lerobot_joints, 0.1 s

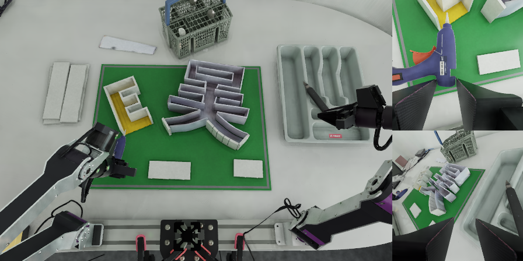R joints -38 101 73 -67 -45 -61, 308 -372 170, 37 61 -70, 47 -78 -42, 35. L joints -26 64 35 -49 -3 -13, 182 219 97, 21 -4 -98, -21 -98 0, 29. Camera 0 -6 861, 35 -2 -94, -1 -100 1
{"right_j1.pos": -37.9, "right_j2.pos": 100.8, "right_j3.pos": 72.6, "right_j4.pos": -66.9, "right_j5.pos": -45.5, "right_j6.pos": -61.1, "right_grip.pos": 40, "left_j1.pos": -25.8, "left_j2.pos": 64.2, "left_j3.pos": 35.5, "left_j4.pos": -49.2, "left_j5.pos": -3.3, "left_j6.pos": -13.0, "left_grip.pos": 33}

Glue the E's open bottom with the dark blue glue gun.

{"right_j1.pos": -37.9, "right_j2.pos": 100.8, "right_j3.pos": 72.6, "right_j4.pos": -66.9, "right_j5.pos": -45.5, "right_j6.pos": -61.1, "right_grip.pos": 41, "left_j1.pos": -18.9, "left_j2.pos": 56.3, "left_j3.pos": 30.2, "left_j4.pos": -48.2, "left_j5.pos": -0.9, "left_j6.pos": -2.8, "left_grip.pos": 0}
